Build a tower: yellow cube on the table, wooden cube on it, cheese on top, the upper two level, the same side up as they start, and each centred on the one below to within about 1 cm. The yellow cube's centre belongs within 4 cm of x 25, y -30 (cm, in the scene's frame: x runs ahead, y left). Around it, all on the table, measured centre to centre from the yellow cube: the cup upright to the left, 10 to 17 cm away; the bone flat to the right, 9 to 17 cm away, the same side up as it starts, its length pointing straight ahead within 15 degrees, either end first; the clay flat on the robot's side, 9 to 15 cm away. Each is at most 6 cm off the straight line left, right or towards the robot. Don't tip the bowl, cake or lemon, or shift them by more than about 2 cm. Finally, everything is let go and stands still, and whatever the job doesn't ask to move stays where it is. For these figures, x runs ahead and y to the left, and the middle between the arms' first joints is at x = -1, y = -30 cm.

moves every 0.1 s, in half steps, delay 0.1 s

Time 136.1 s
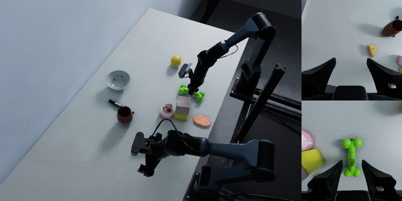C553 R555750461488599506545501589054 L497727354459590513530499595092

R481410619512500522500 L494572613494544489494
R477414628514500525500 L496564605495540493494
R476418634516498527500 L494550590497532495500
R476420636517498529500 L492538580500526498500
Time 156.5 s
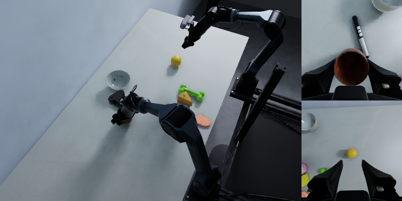C553 R547720511457588520545501589054 L473753416479594527577499564076

L499496504500500500475
L498496502
L497496504
L499496504
L500496502
L498496502
L498496502
hold
L500496502
L499496504
L500496502
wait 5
L502476500
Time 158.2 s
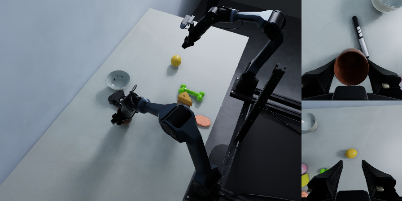C553 R547720511457588520545501589054 L472753417479594527577499564076

L506456499
L535446486
L561440474
L601454459502504502490
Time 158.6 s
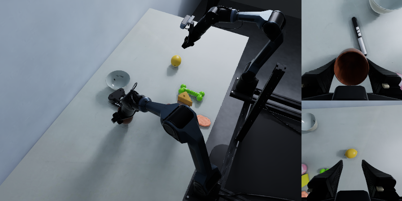C553 R547720511457588520545501589054 L475748415479594526576499565076

L627472447
L640488441
L640494441
L632500444503502505490
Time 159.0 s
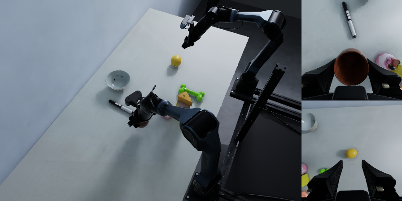C553 R547720511457588520545501589054 L496744406481595525577499563076

L625504447
L605508456
L590512463504502503490
L568518473
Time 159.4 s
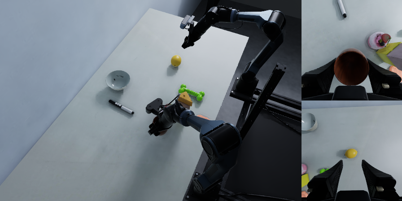C553 R547720511457588520545501589054 L516745397480595525578500563076

L554522479
L537526486
L524528492
L511526498
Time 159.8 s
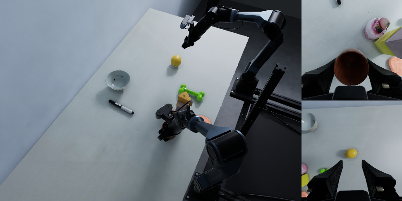C553 R547720511457588520545501589054 L524749393480595525578500563076

L506526501
L504526501
L504526501
L504518499
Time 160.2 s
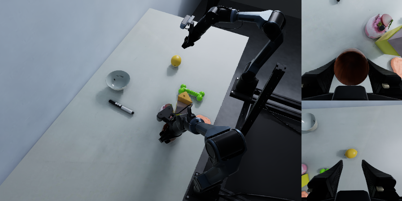C553 R547720511457588520545501589054 L525752393479594527578499563076

L504512499
L504508499
L504506499
L505506497500502500525
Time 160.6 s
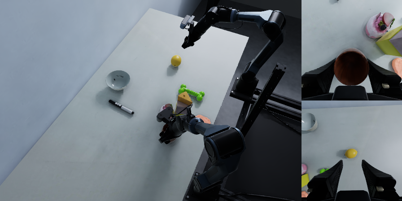C553 R547720511457588520545501589054 L525753394479594527578499563076

L505508497500502500525
L505508497500502500520
L505506497
L505508497
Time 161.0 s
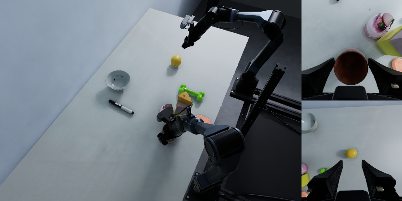C553 R547720511457588520545501589054 L525753394479594527578499563099

L505508497
L505508497
L505508497
L505508497
L505508497
L505508497
L505506495
L503504496
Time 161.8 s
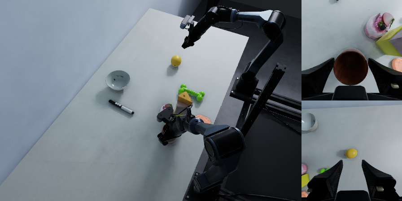C553 R547720511457588520545501589054 L525753394479594528578499563099

L502502498
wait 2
L503478494
L506456491
L508428487
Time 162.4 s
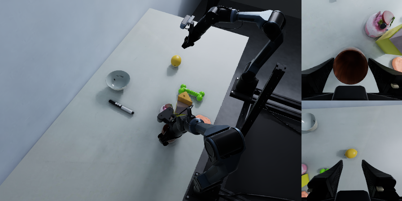C553 R547720511457588520545501589054 L525753393479594527578500563099

L510406488
L519406471
L529414450
L536438431
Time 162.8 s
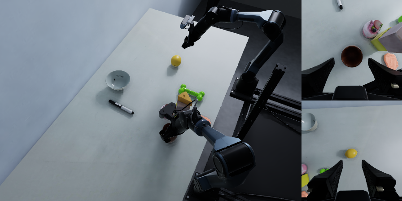C553 R547720511457588520545501589054 L527740390478594527578500563099

L540454424
L537474429
L531486436
L521494459
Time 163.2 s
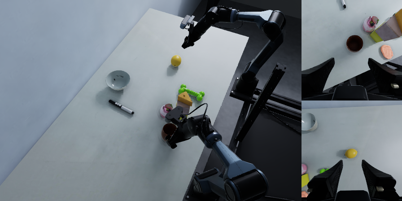C553 R547720511457588520545501589054 L532732379477593528578500562099

L514498478
L508498491
L507498495
L507498495
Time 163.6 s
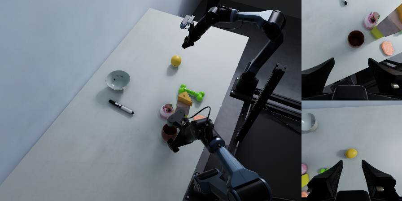C553 R547720511457588520545501589054 L533732376478594527578500562099

L505498495
L505498495
L505498495
L505498495
L505498495
L505498495
L505498495
L505498495
L503498496
L503500496
L503500496
L503498496
L503498496
L503500496
L503500496
L503498496
L503498496
L503498496
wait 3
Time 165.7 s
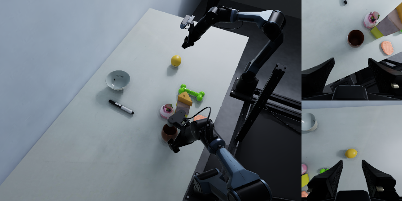C553 R547720511457588520545501589054 L534732376478594527578500562099

hold
hold
hold
hold
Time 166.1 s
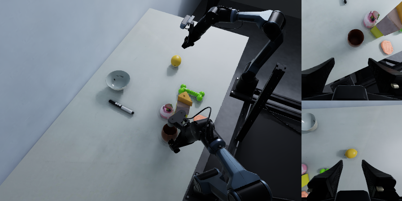C553 R547720511457588520545501589054 L534732375479594527578500562099

hold
hold
hold
hold
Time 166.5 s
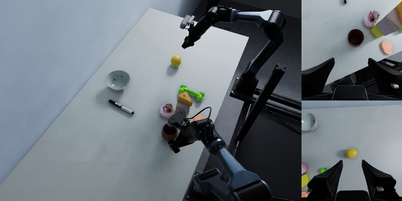C553 R547720511457588520545501589054 L534732375479594527578500562099

hold
hold
hold
hold
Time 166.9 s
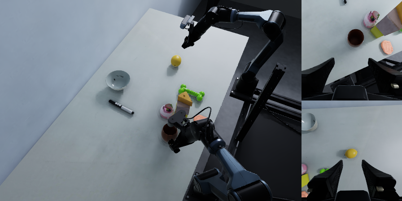C553 R547720511457588520545501589054 L534732375479594527578500562099

hold
hold
